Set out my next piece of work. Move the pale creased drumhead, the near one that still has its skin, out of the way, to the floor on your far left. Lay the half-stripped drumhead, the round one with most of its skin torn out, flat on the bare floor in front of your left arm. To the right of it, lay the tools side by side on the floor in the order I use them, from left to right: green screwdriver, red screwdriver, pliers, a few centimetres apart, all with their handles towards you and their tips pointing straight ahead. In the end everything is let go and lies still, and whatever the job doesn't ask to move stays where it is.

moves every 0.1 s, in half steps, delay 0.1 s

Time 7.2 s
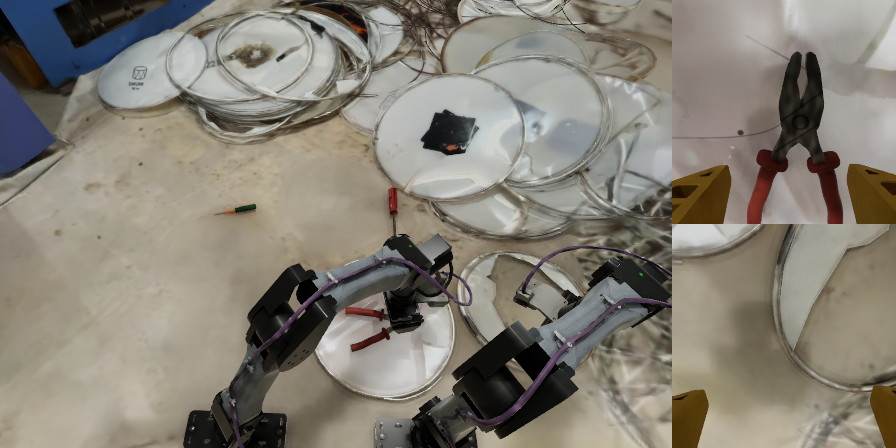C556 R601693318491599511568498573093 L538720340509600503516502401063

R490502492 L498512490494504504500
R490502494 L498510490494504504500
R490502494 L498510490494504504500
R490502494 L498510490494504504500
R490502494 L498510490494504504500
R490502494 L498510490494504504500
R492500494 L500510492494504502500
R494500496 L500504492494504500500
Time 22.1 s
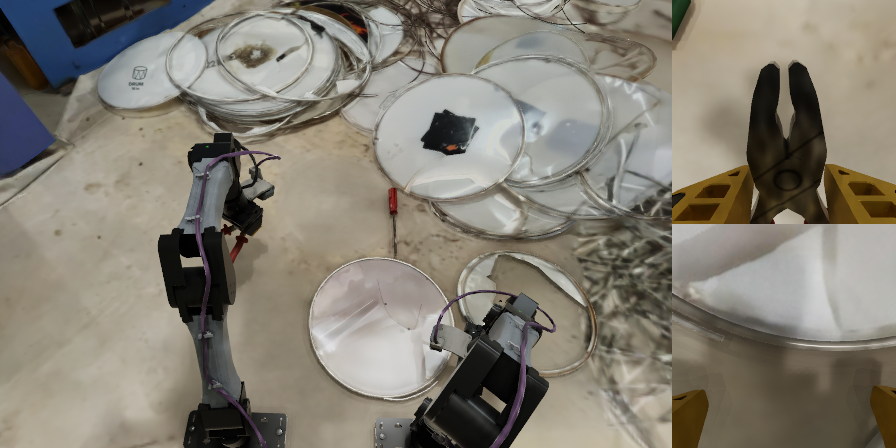C556 R570733315486599505538501593093 L448705388507600506580498440036

R499518534502506498500 L498492500
R491512540502506498500 L498492500
R483508546504504498500 L500492500
R467504555502502498500 L500492500
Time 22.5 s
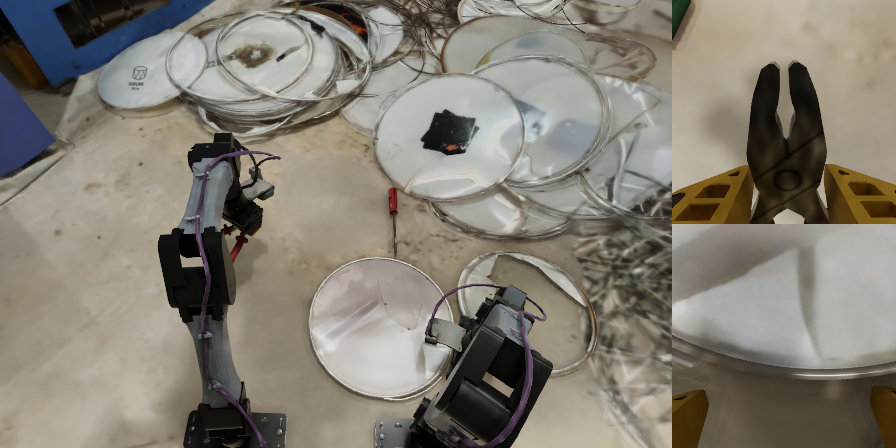C556 R569735320486599504536501593093 L448705388507600506580498440036

R453504563502500498500 L498492500
R461502549 L498492500
R455504543500504500500 L500492500
R447504541500502502500 L500492500
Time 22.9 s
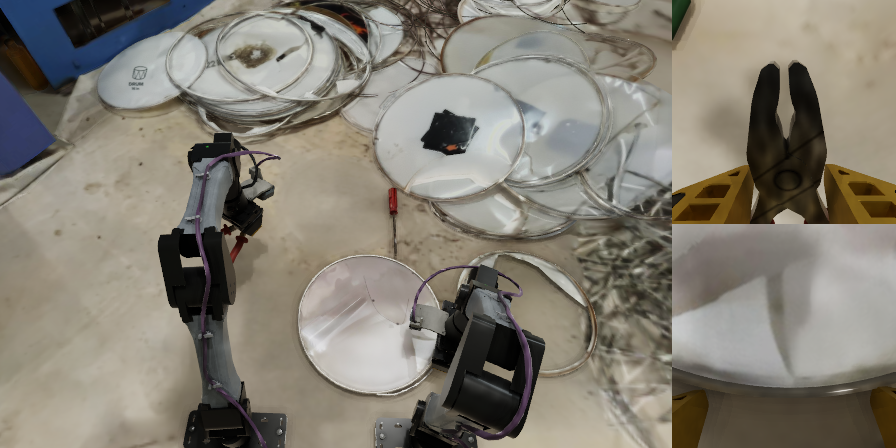C556 R562735329487599505531500595093 L448705388507600506580498440036

R453504535 L498492500
R447504537500500502500 L500492500
R443504539500500502500 L498492500
R451502535 L498492500
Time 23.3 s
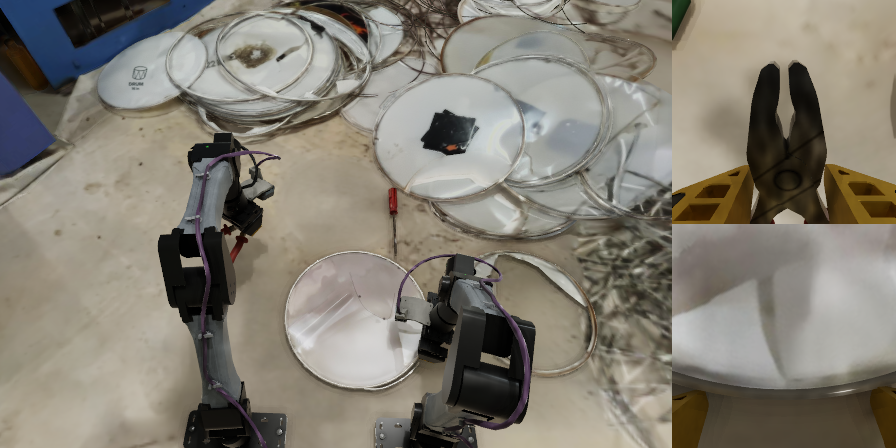C556 R554735334487599503526500596093 L448705388507600506580498440036

R447502537502500500500 L500492500
R441502539500500500500 L498492500
R451504533 L498492500
R445504535502500500500 L500492500
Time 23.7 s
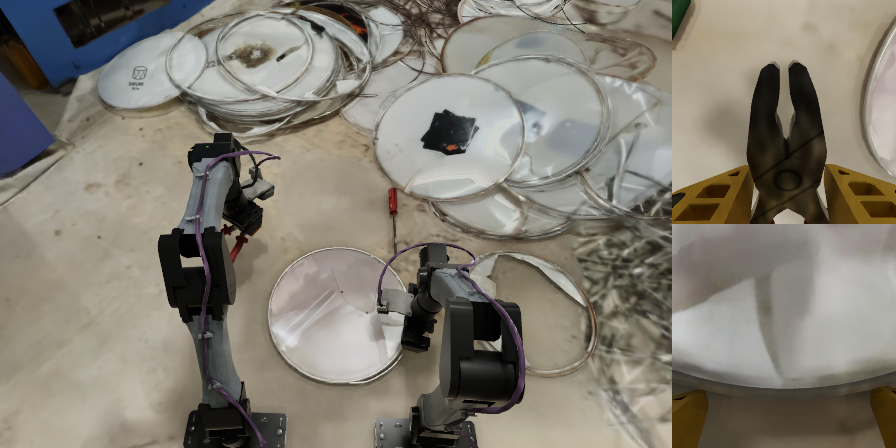C556 R544735340486599502520500598093 L448705388507600506580498440036

R441504535502498500500 L500492500
R449504533 L498492500
R443502535502498500500 L498492500
R437504533500498502500 L500492500
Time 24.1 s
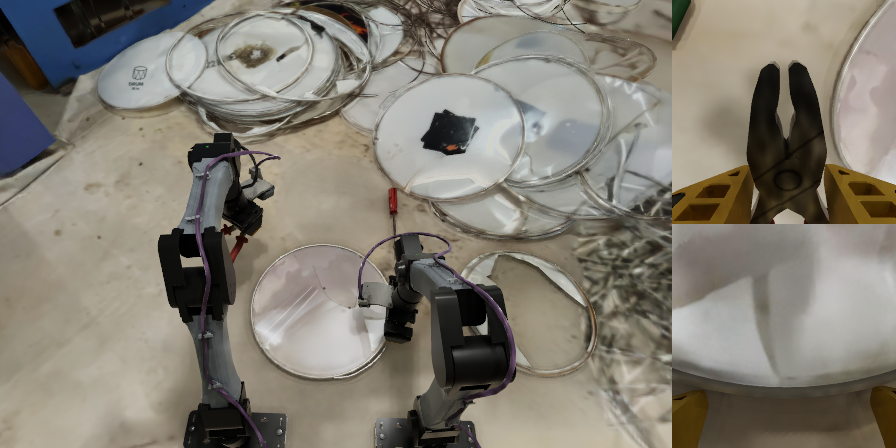C556 R535735344486599502514500599093 L448705388507600506580498440036

R447504527 L500492500
R441504523498496500500 L498492500
R436506521496496500500 L498492500
R419506522494492500500 L500492500
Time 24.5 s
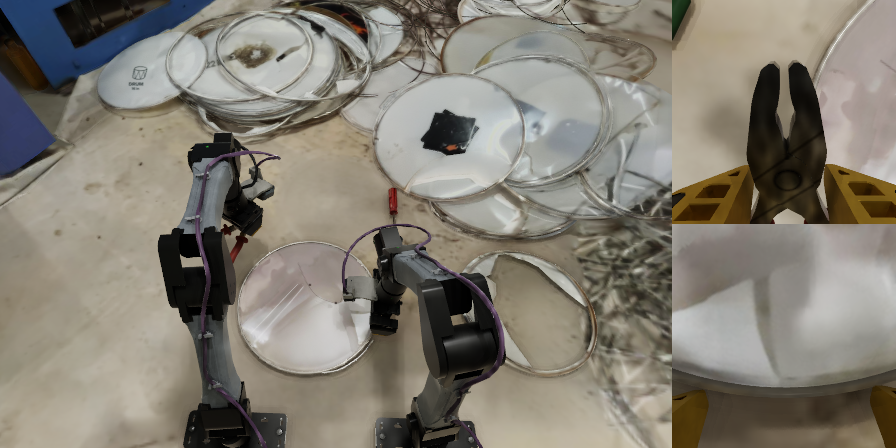C556 R526734349486599502509500600093 L448705388507600506580498440036

R416506516490490498500 L500492500
R418506508488490498500 L498492500
R420508502486490496500 L498492500
R420512502488490496500 L500492500
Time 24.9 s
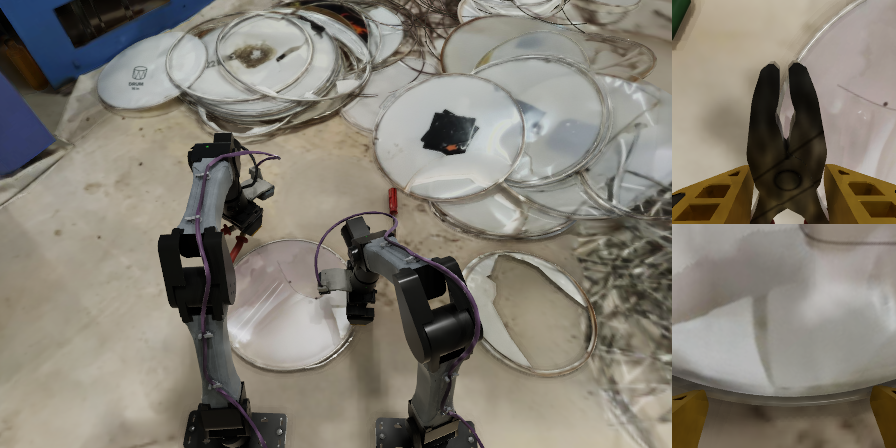C556 R513734354487599500500500600093 L448705388507600506580498440036

R422512502488488496500 L500492500
R452514497490494496500 L498492500
R452512497490494496500 L498492500
R448512497490492494500 L500492500
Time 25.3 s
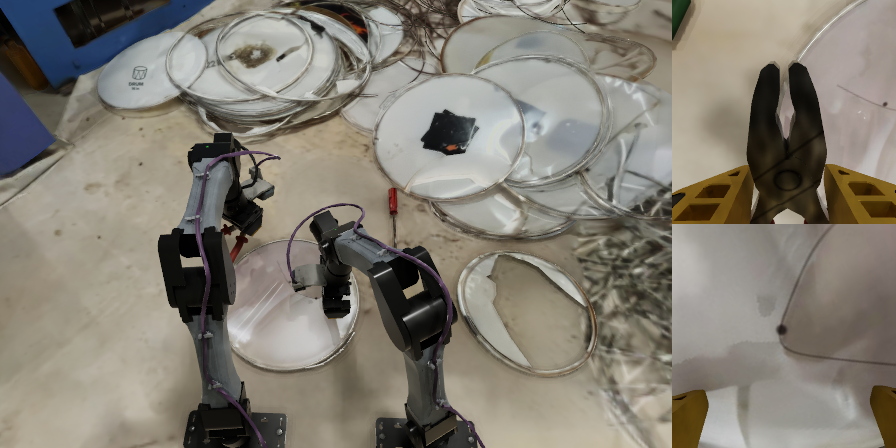C556 R499734358486599498490501600093 L448705388507600506580498440036

R456512497490494496500 L500492500
R456492489492498496500 L498492500
R460470481490502494500 L498492500
R456452483492504494500 L498492502
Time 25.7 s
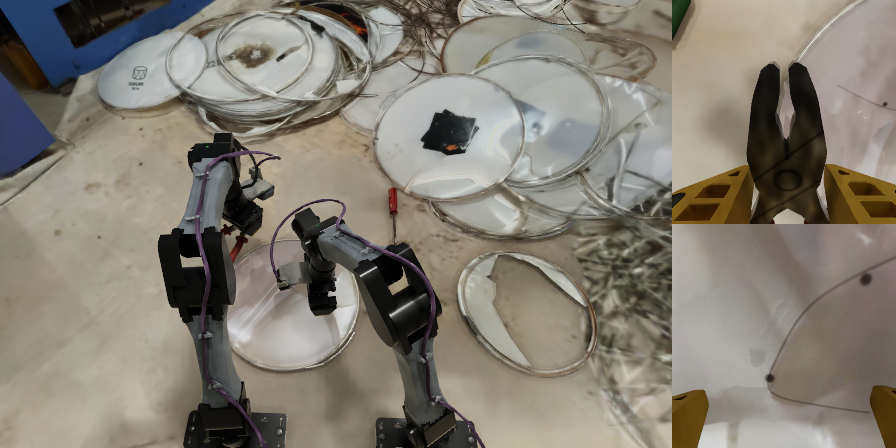C556 R489732359487599497484501599093 L448705388507600506580498440036

R454446481492504494500 L500492500
R481472476488506492500 L500492500
R503496476486508490500 L498492500
R516516478486508488500 L498492500
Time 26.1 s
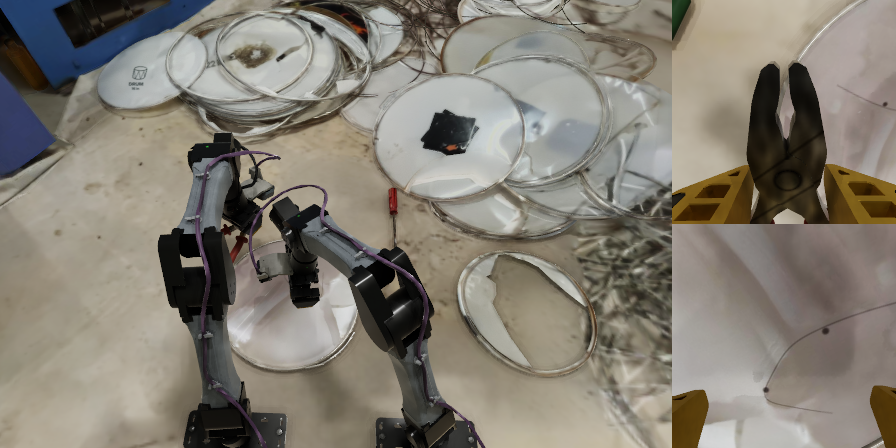C556 R480722359485599499482498598093 L448705388507600506580498440036

R518520482488508490500 L500492500
R512516488492506492500 L500492500
R510514492494506494500 L500492500
R510514492494506494500 L498492500
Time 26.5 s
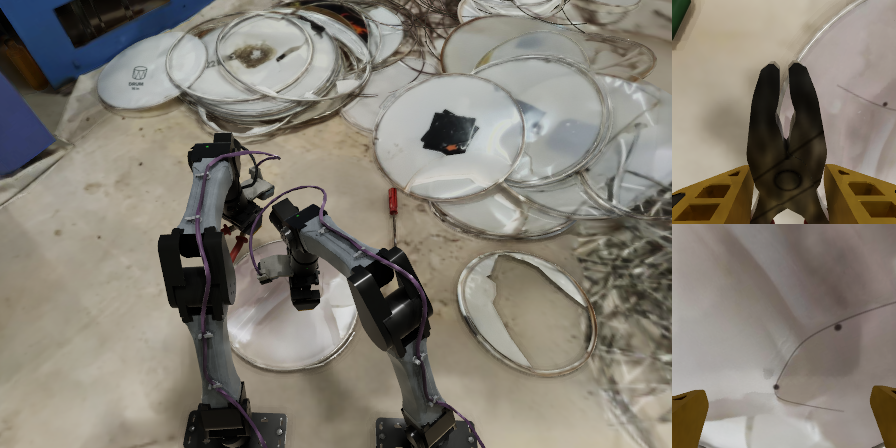C556 R481723358487599495483502599093 L448705388507600506580498440036

R510514492494506494500 L498492500
R510514492494506494500 L500492500
R510514492494506494500 L500492500
R510514492494504494500 L500492500
R508512494496504496500 L498492500
R506506496 L498492500
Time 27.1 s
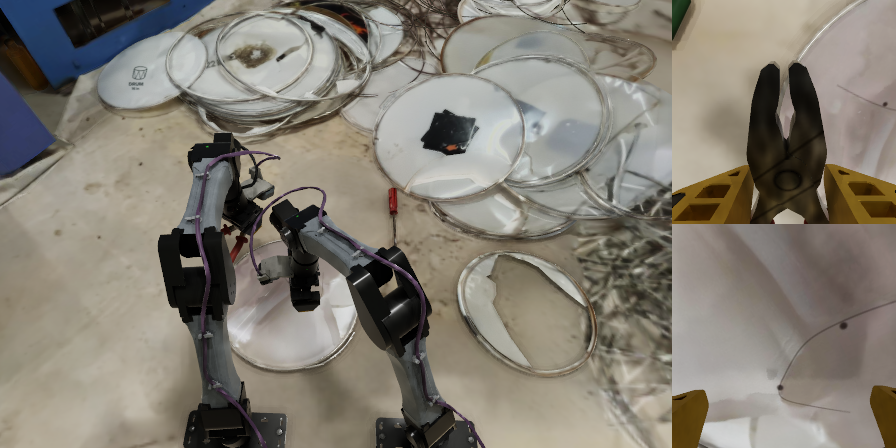C556 R481724357488599494485504599093 L448705388507600506580498440036

R506504498 L500492502
R506504498 L500492500
R506504498 L500492500
R506504498 L500492500
R506504498 L500492500
R506504498 L500492500
R506504498 L500492500
R506504498 L500492500
R506504498 L500494500
R504502498 L500494500
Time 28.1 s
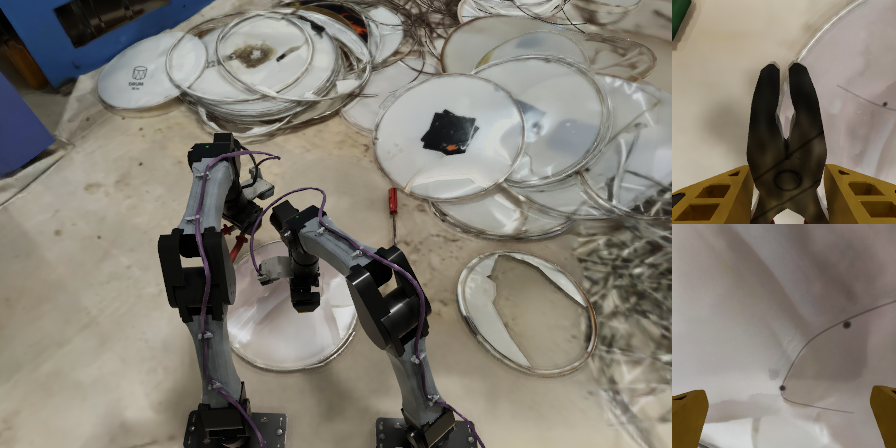C556 R482724357488599493486505599093 L448705388507600506580498440036

L500496500
hold
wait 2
R524482497502500498500
R546464493504500498500
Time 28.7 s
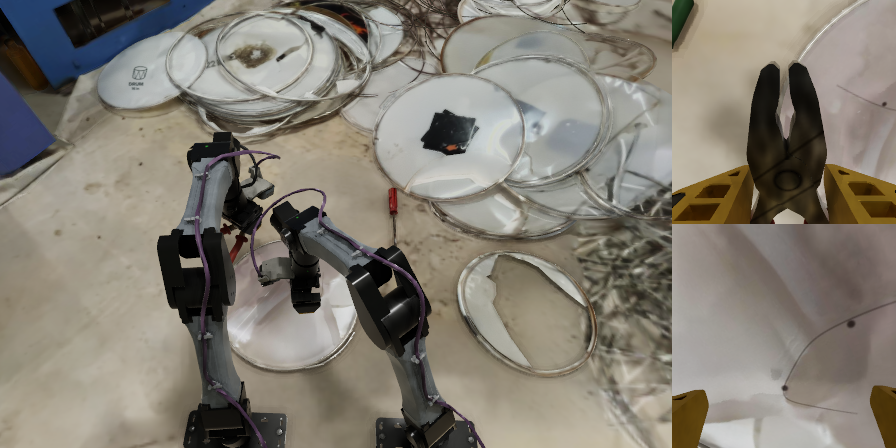C556 R482725356489599492486506599093 L448704388507600507580499440036

R566448486
R578426490508500500500
R580416490508498502500
R554436493508496502500
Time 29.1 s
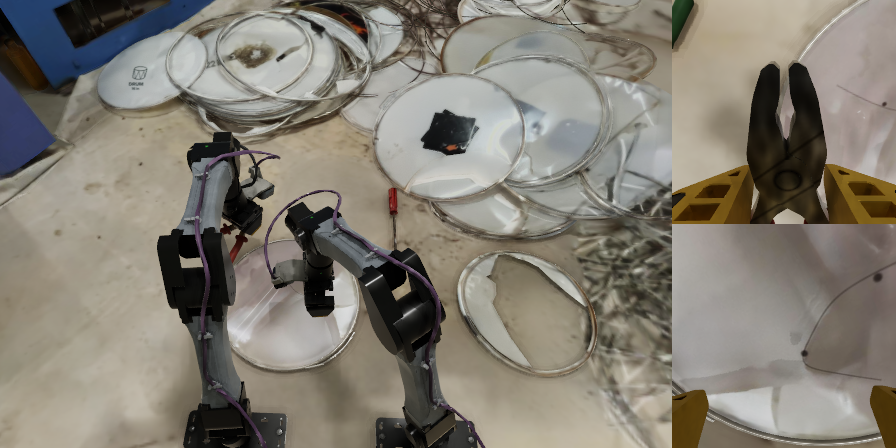C556 R490723353491599490489509599093 L448704388507600507580499440036

R560452487504500500500
R570462484502506498500
R586458482502510496500
R566456491506508498500
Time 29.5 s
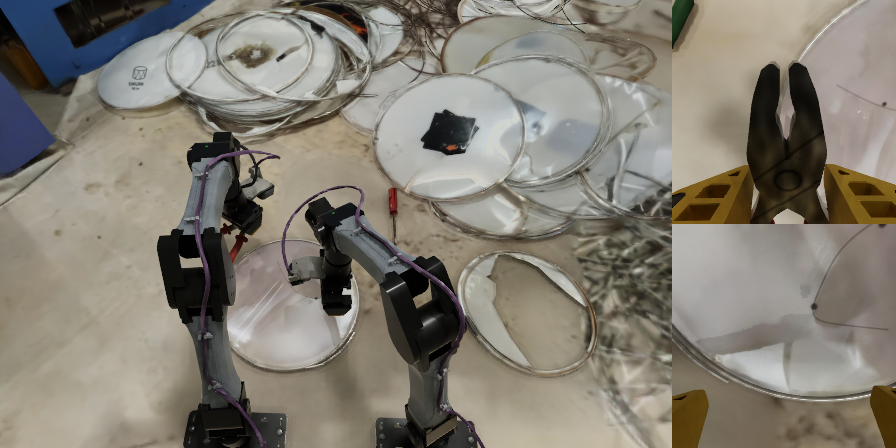C556 R501717351491599491493509599093 L448704388507600507580499440036

R564464493506512498500
R570476490506518498500
R578482486504522498500
R586478492506530496500
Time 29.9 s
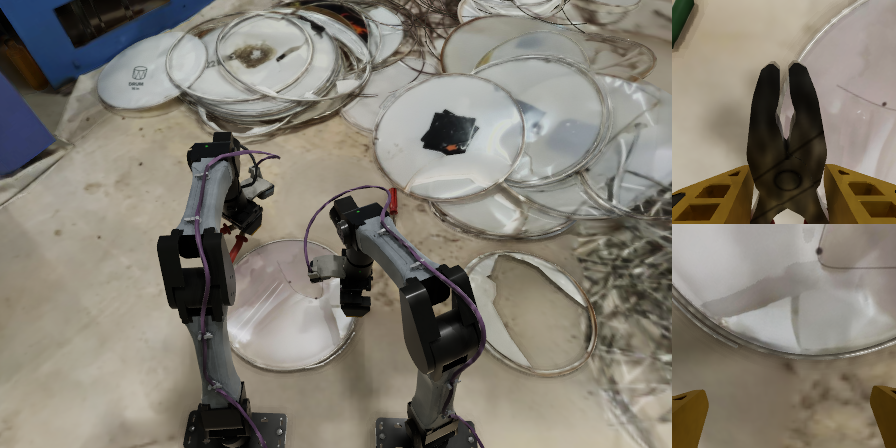C556 R510714350492599491501509600093 L448704388507600507580499440036

R586476496508532496500
R578478494508530496500
R582480492506530496500
R584482492506532496500
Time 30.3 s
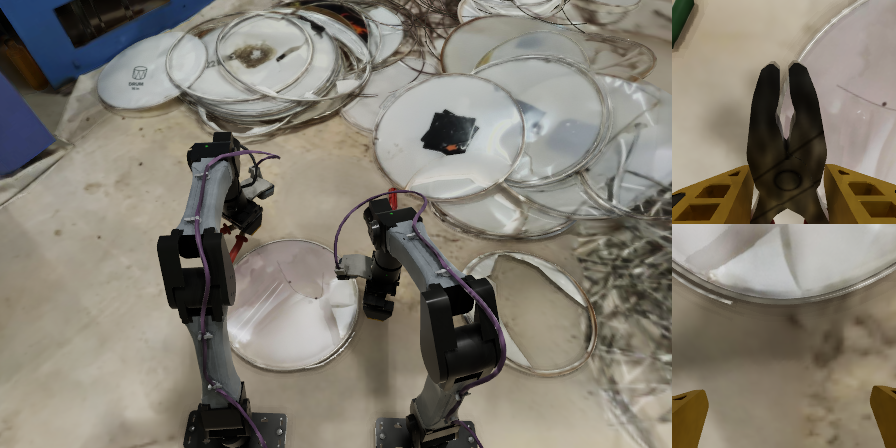C556 R525714348492599491519510598093 L448704388507600507580499440036

R578482492506530496500
R580482488504532494500 L522502496502496500490
R582482488504532494500 L544504491506492498490
R578482486504530494500 L554506487506490498490
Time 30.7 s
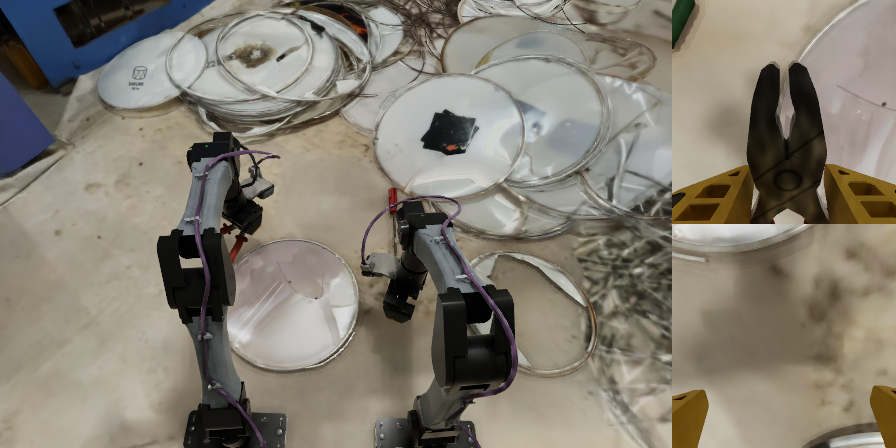C556 R539714346492599492538511592093 L449704387507600507580499441036

R578482486504530494500 L576516492506486498490
R574482486504528494500 L588522500508484498490
R576482486504528494500 L594532502506480498490
R556482487504520494500 L568528506506482498490
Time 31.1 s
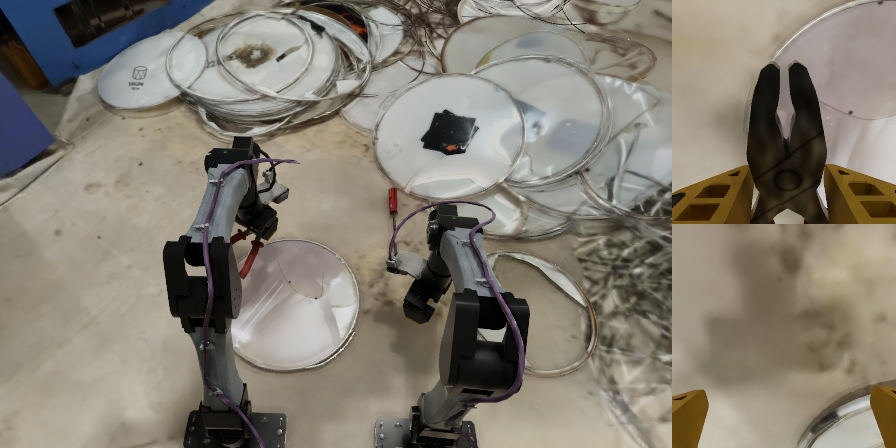C556 R550714345492599493552510585093 L458703383507599508582499443036

R556482489502520494500 L566526505506480498490
R560482491502522494500 L570526504506478500490
R574482492502526494500 L582528498506476500490
R560482497504522494500 L570526500506482498490
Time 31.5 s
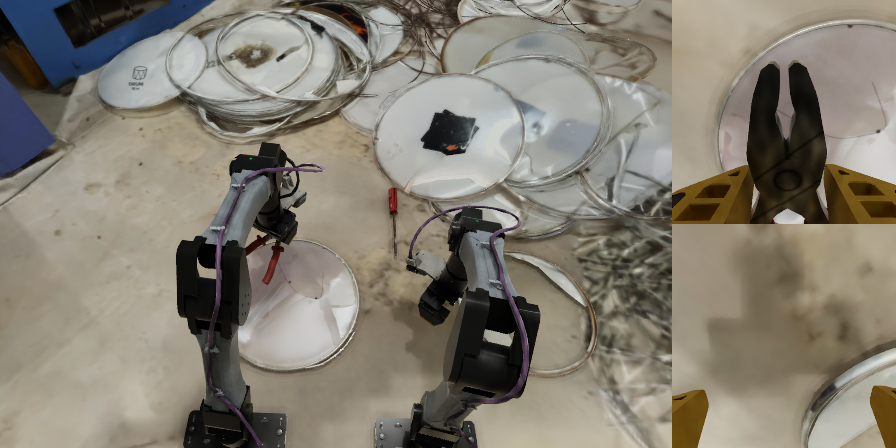C556 R560714344493600493563510577093 L468705381506599508586499449036

R562482503504520494500 L572530498504482498490
R570482510504522494500 L570532498504478498490
R582482514504526494500 L580536496502476500490
R568486510502522494500 L568536498502482500490
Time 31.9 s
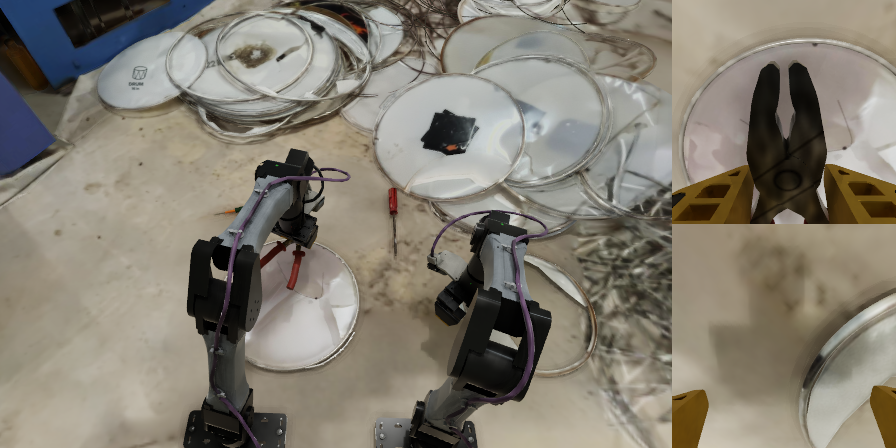C556 R570714342493600494573509568093 L480707379505599509589500455036

R564486505502520494500 L574540500500482500490
R568486500500522494500 L574546504500478500490
R580486500502528494500 L586554506500476500490
R568486500502524494500 L574554510500482500490
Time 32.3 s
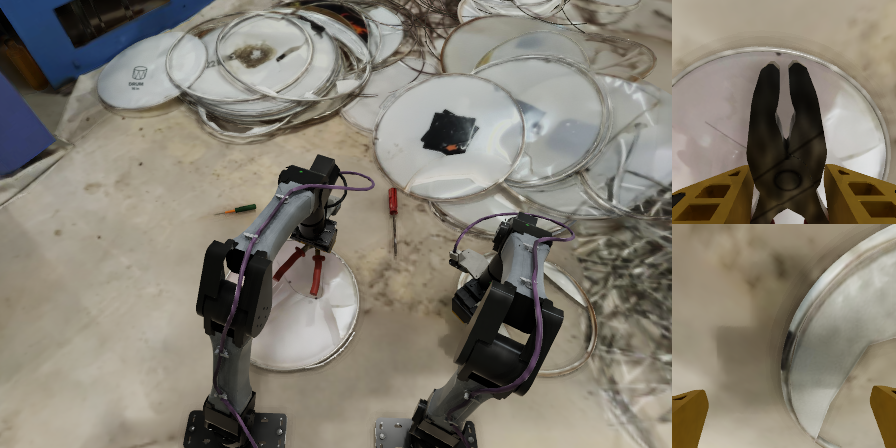C556 R582714342494600495583508556093 L492707376504599510592500462036

R566488497500522494460 L580552512500482500490
R570486500500524494460 L582546512502480500490
R582488498500528492467 L594542512504478498490
R566488495500522494487 L578542508502482500490
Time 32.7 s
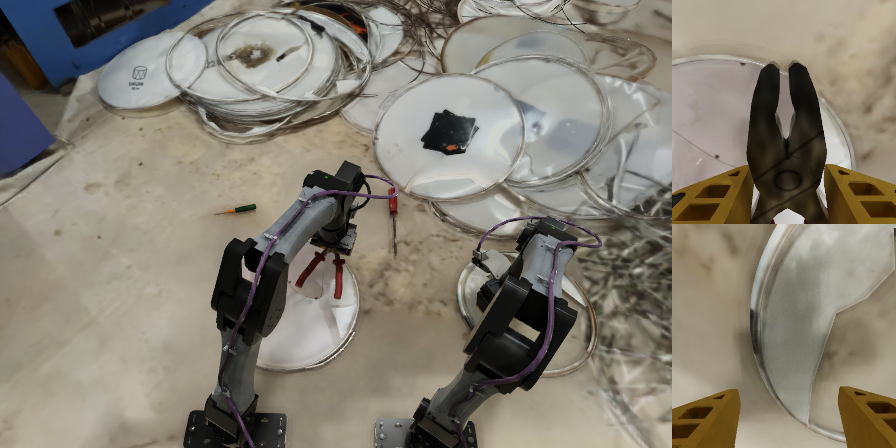C556 R592714341494600496590507544051 L503709375504599511595500468036

R566488495500522494493 L578550498498482500490
R570486498500524494500 L576554494496478504490
R582488498500530494500 L586560488494476506490
R568488494500524494500 L572558488494482506490
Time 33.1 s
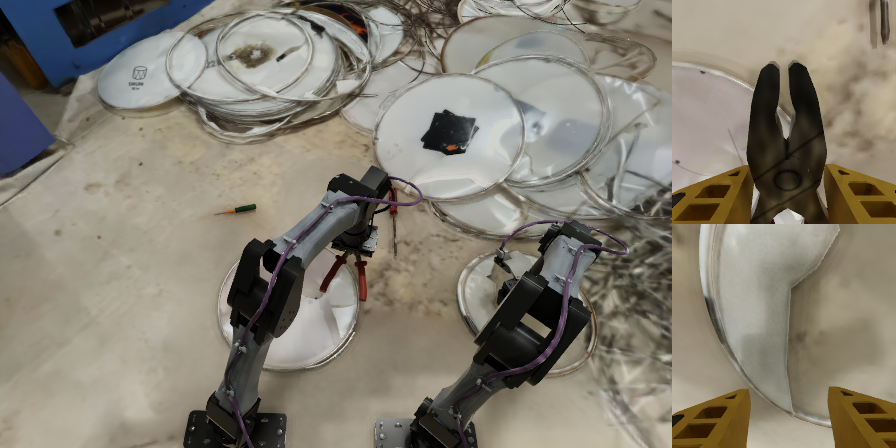C556 R600714340495600497594506534042 L513710374505599513596499474036

R566488491500524494500 L569560478490482508490
R568488492500524494500 L567560476490478510490
R582488494500530494500 L577562476490476510490
R566490493500524494500 L561560477490482510490
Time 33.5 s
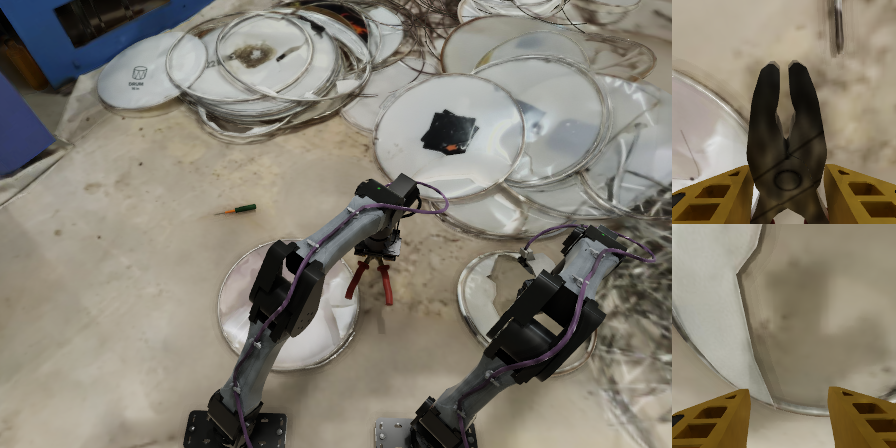C556 R612714339496600498598504518042 L527712372505599514598498482036

R564490491498524496500 L561566471490482510490
R566490491498526496500 L561570473490480512490
R584490492500530494500 L573574476492478510490
R566492488498526496500 L559572477494482510490
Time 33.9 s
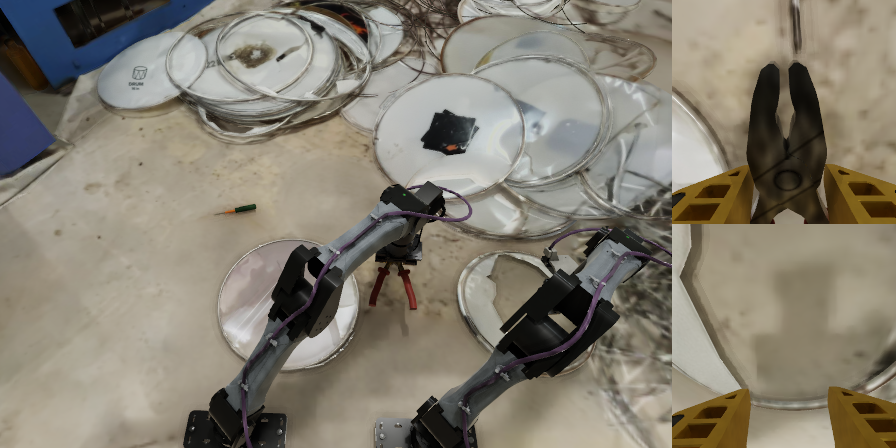C556 R623714338497600498600503505042 L538714369504599513599497489036

R566492486498528496500 L539594475492486512490
R572490488498530496500 L520610482492488514490
R580490490498530496500 L518622490494488512490
R588500488498532496500 L512622496496492510490
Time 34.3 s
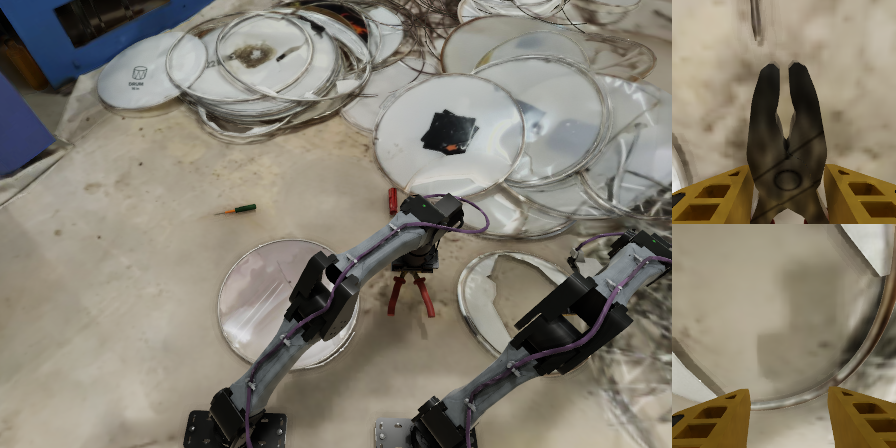C556 R634714337499600499600501490042 L545719366503599512600498494036

R582508488498530498500 L510614496498494508490
R572512492498526498500 L512602498498498506490
R554512491496520500500 L514590498
R536512499498512500500 L514584498
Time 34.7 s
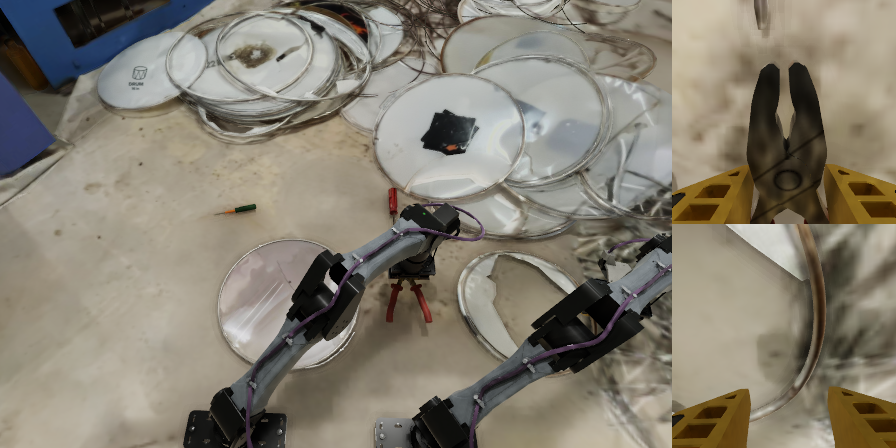C556 R646716337500600500597500477042 L544726366500599510600500496036

R526514505498508502500 L510586494498498506490
R520516506 L508582494498498508490
R520514508 L506582492498498508490
R514512506 L506580492498500508490
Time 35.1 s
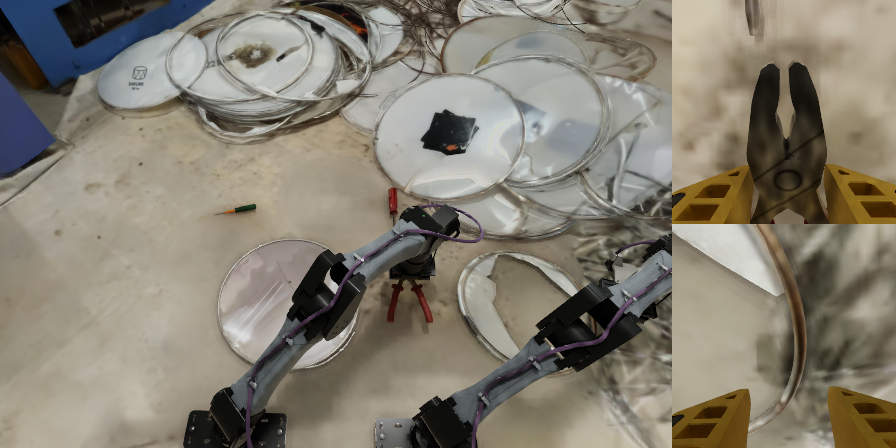C556 R652719338499600499596500472042 L545728367501599511600499497036

R512508506 L506580490498500508490
R512506506502500500500 L506578490498500508490
R508504504 L506568490496500508490
R506502504 L506560490496500508490
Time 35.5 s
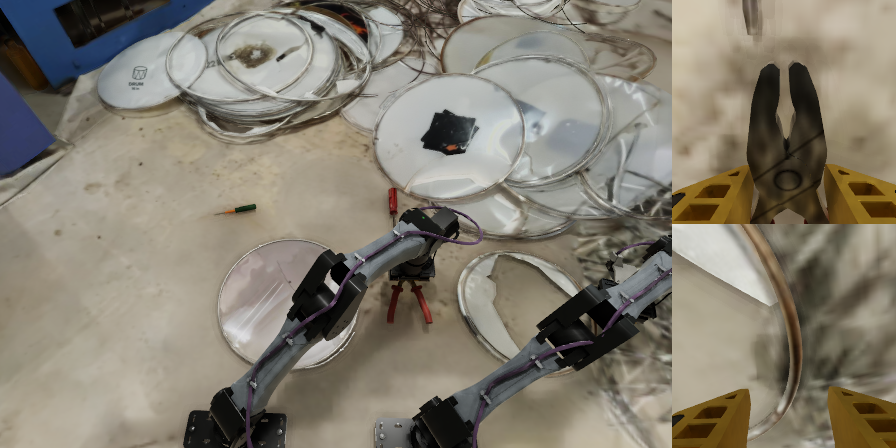C556 R653721339499600499596501471042 L545730367501599512600499497036

R506500502 L504558492496500508490
R506500502 L506558492496500508521
R506500502 L508558492496500508521
R506498502 L508558492496500508518
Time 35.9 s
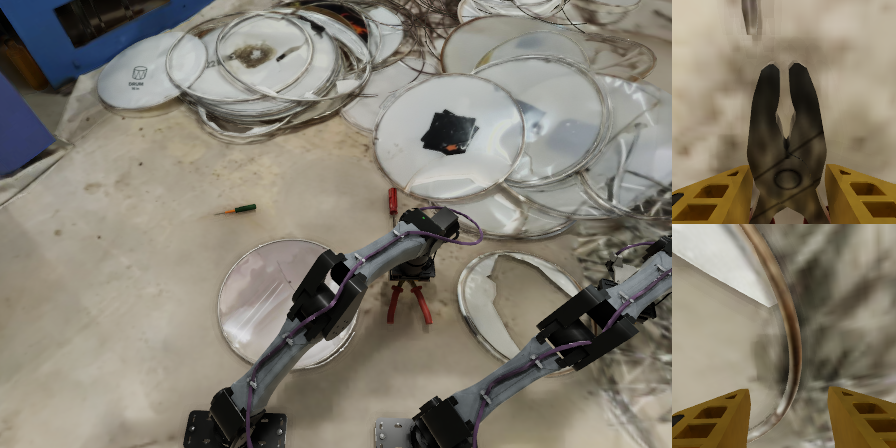C556 R653722339498600499596501471042 L546730367502599512600499497046

R506498502 L502564490496500508500
R504498500 L498572486494500512500
R504500500 L498572486494500512500
L498572486494500512500
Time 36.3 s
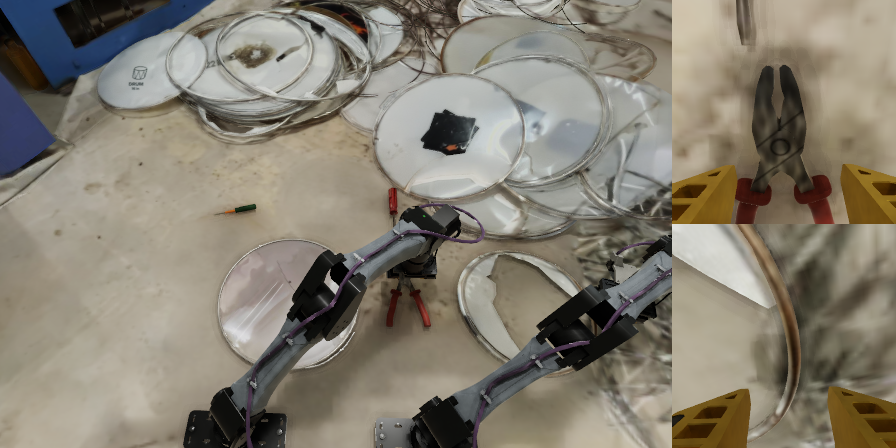C556 R654722339499600499596501471042 L547728368503599513600497497056

L498572486494500512500
R504500500 L498572486494500512500
R504500500 L498568486494500510500
R504500500 L496558490494500508500
L496536496
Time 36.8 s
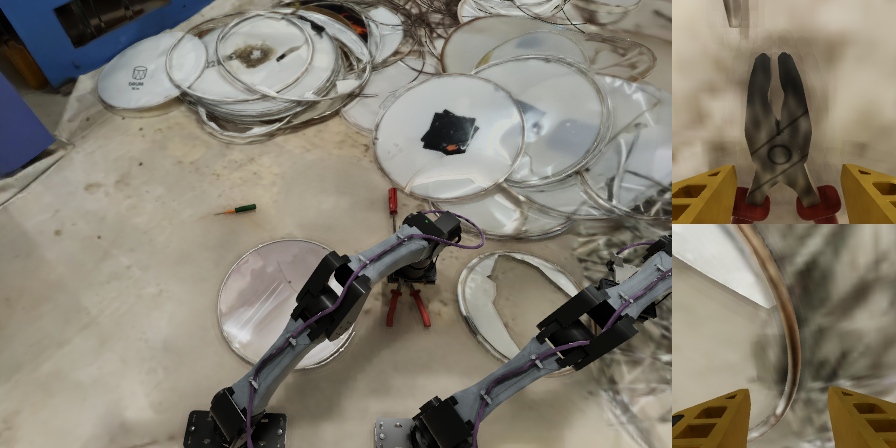C556 R654722339499600499596501471042 L546734366499599510600501496056

L500518502
L500514504
L500514504
L500514504
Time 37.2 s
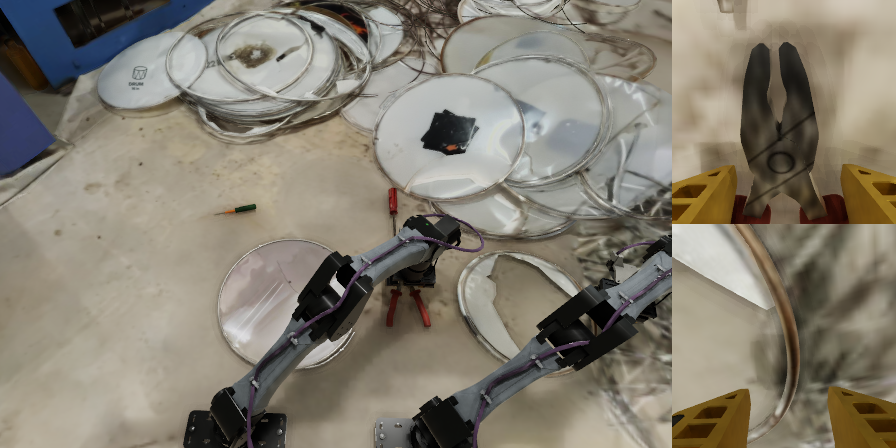C556 R654722339499600499596501471042 L546735365498599510600502496056

L500514504
L500514504
L500514504
L500514504
L500514502
L498512502
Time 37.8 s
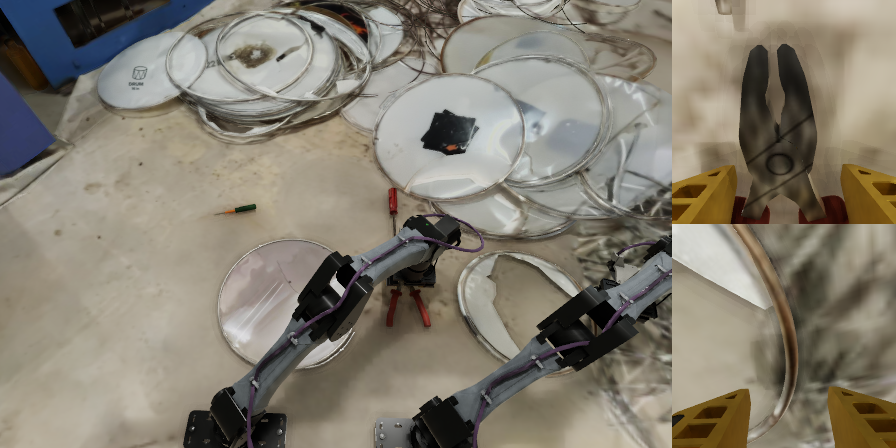C556 R654722339499600499596501471042 L546736365499599510600502496056

L498510500
L498508500
L496506500
L496506500
L496506500
L496506500
L496506500
L496506500
L496506500
L496506500
L496506500
L496476498502500502500
L498444496
L490402490504496502500
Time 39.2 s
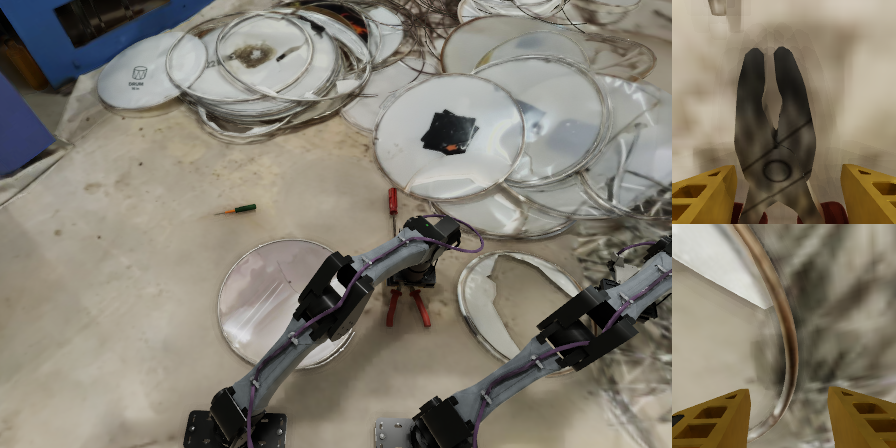C556 R654722339499600499596501471042 L547736366499599510600502496056

L482364484504494500500
L459386459504482500500
L441406439504472496500
L432422426506464494537
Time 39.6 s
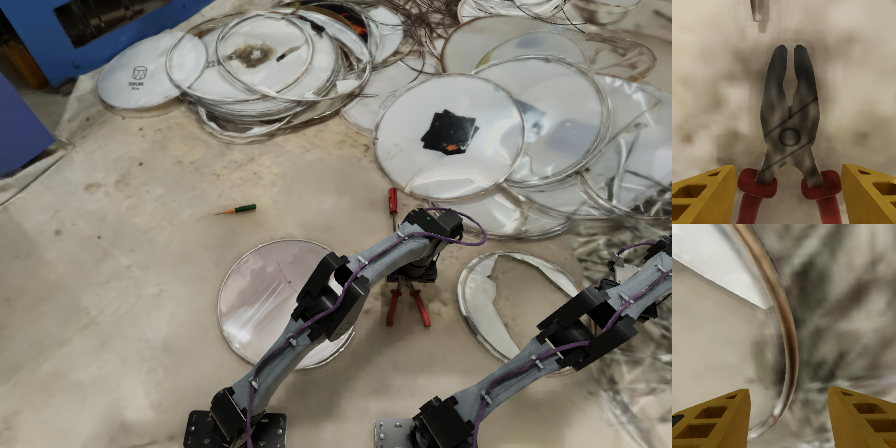C556 R654722339499600499596501471042 L543729363495599509600505502056

L449434439512462486538
L465448453514464484519
L465460455514462486500
L463464455512462486500
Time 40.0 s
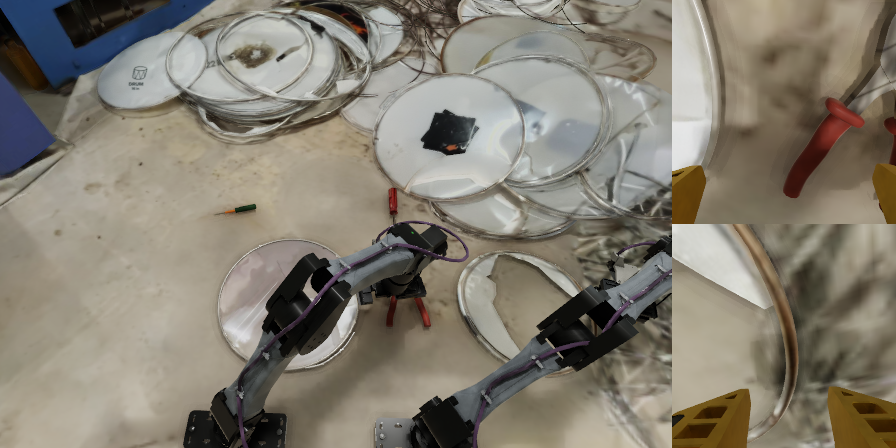C556 R654722339499600499596501471042 L530725350491599507598508519093

L461462453512462486500
L459460453514462486500
L459460453514462486500
L459464453514464488500
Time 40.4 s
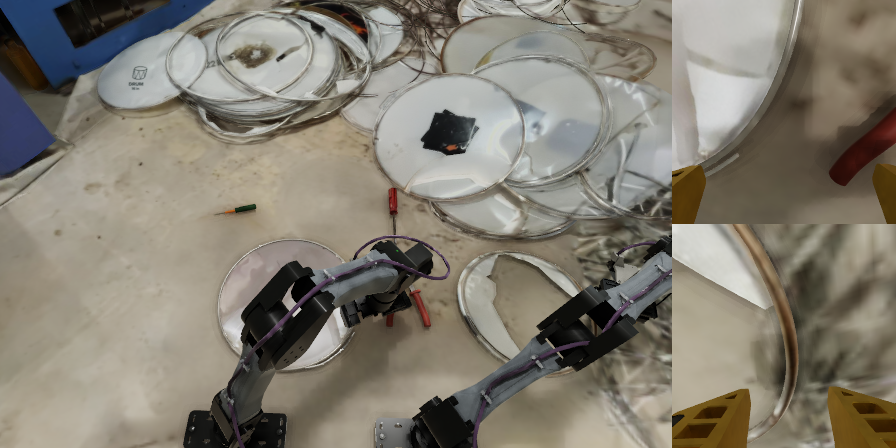C556 R654722339499600499596501471042 L521726341489599507593508537093

L457468451512462488500
L453472449512462488500
L453474449512462490500
L453476449512462490500
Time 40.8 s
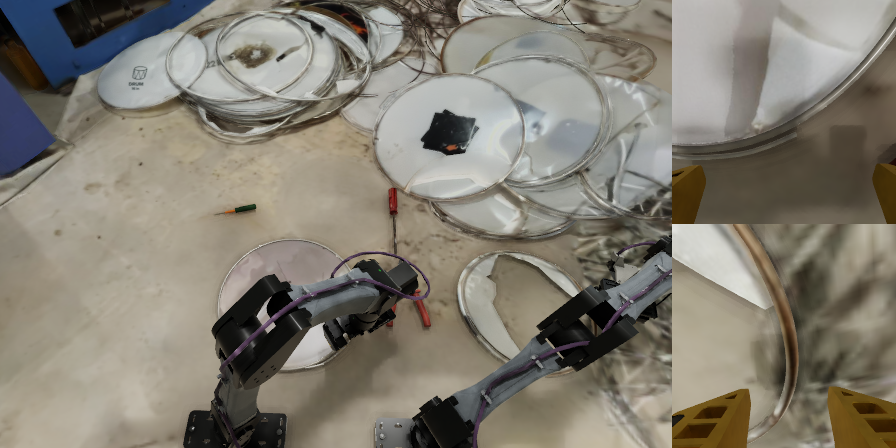C556 R654722339499600499596501471042 L512726332488599508586507551093

L457478451512462490500
L457480455510464492500
L475478471508472492500
L496490488508472494500
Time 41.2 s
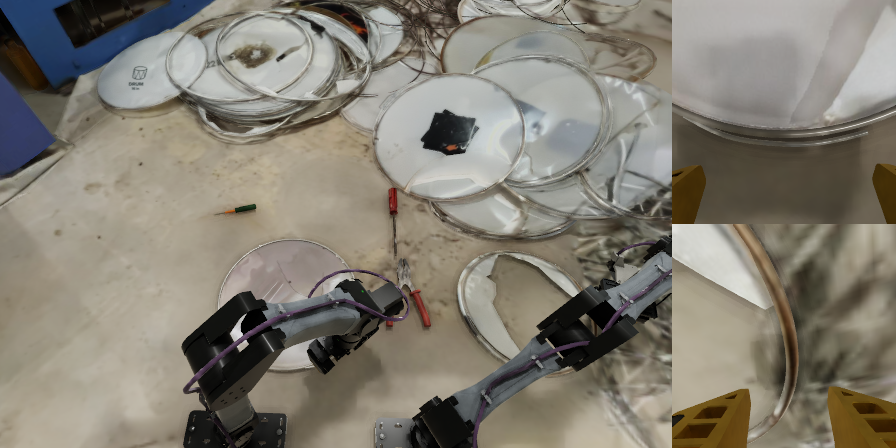C556 R654722339499600499596501471042 L503727322486599508574505567093

L508502496506472498500
L510510496504472500500
L512512500502478502500
L516506506502484500500
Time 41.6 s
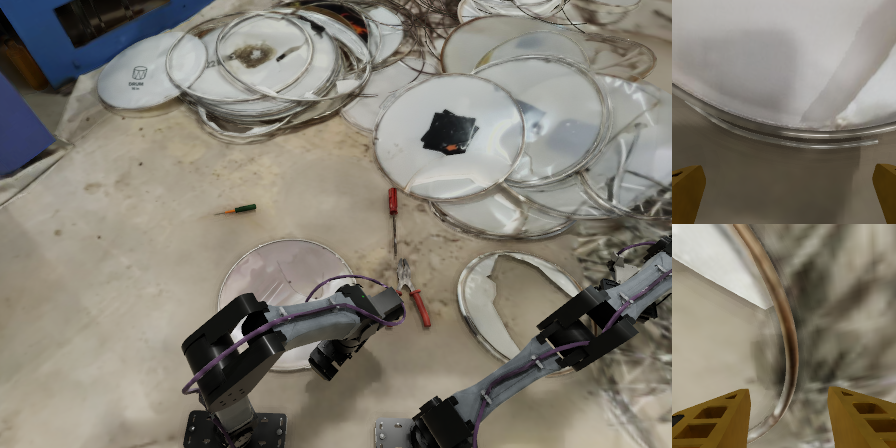C556 R654722339499600499596501471042 L503729321485599508564504577093

L522496510504490496500
L526490513504492494500
L530486515504494492500
L530488515504494494500
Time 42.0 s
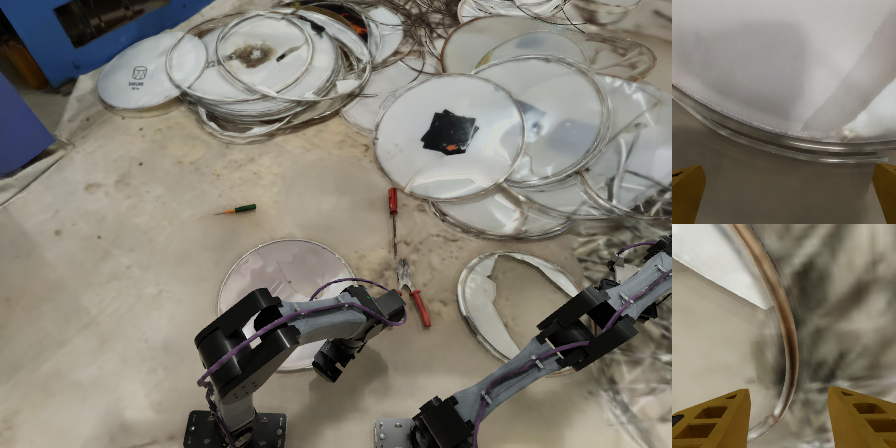C556 R654722339499600499596501471042 L504732322483598506559505580093

L526488513502496494500
L520486508502498494500
L516482506502500494500
L514480504
